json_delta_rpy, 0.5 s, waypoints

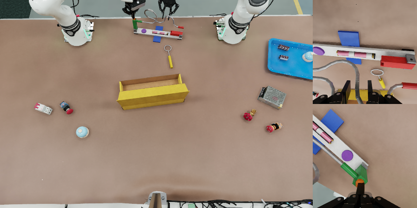R -65 -136 133, -1 -5 -100, 56 -82 4, 1. L -63 74 120, 65 -21 -73, 17 98 -13, 34. Camera 875 20 1044, -35 -1 -94, 0 100 -1

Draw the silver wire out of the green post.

{"right": {"position": {"x": 1.9, "y": 3.8, "z": -13.0}, "rotation": {"roll": 0.4, "pitch": -0.7, "yaw": 1.1}, "grip": 0.00}, "left": {"position": {"x": -1.1, "y": -3.6, "z": -10.8}, "rotation": {"roll": -0.7, "pitch": 0.2, "yaw": 0.5}}}
